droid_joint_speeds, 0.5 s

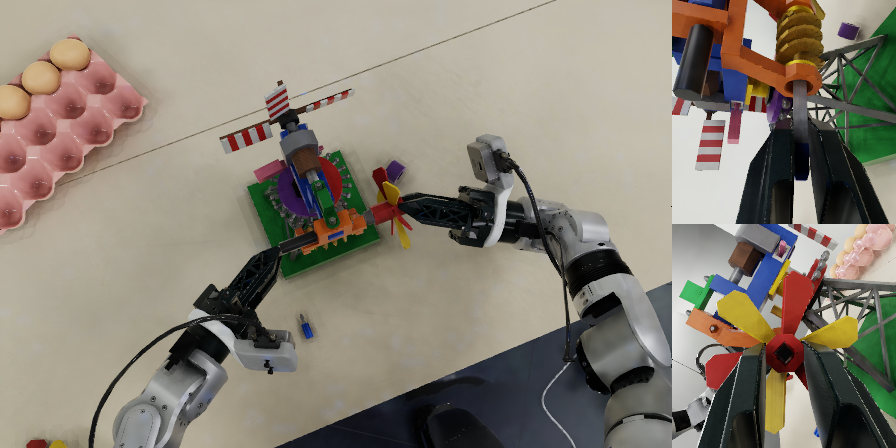R joints -45 -34 17 53 70 39 77, 333 -95 107, 40 88 25, 50 2 -87, 20. L joints -36 54 -42 4 28 -26 6, 325 58 110, 58 -80 -15, -26 -1 -97, 8. Camera 141 53 829, 26 -9 -96, -33 -94 0

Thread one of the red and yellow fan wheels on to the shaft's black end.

[0.03, 0.02, -0.01, -0.07, 0.02, 0.00, -0.06, 1.00, 0.00, 0.00, 0.00, 0.00, 0.00, 0.00, 0.00, 1.00]
